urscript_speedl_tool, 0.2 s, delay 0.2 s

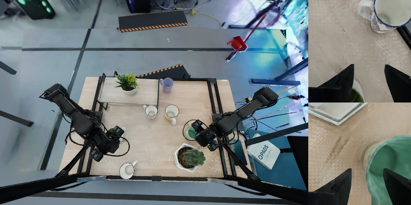R 288 833 129, -22 97 -7, -54 -6 84, 36. L -215 749 60, 29 92 -28, -59 -6 -81, 36. Camera 932, 0 91 41, 100 0 0

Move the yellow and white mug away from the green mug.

speedl(in_tool([0.017, 0.125, -0.078, -0.11, -0.18, -0.46]), a=5) # right
rq_move(141) # right
speedl(in_tool([0.000, 0.000, 0.000, 0.00, 0.00, 0.00]), a=5) # left
rq_move(141) # left
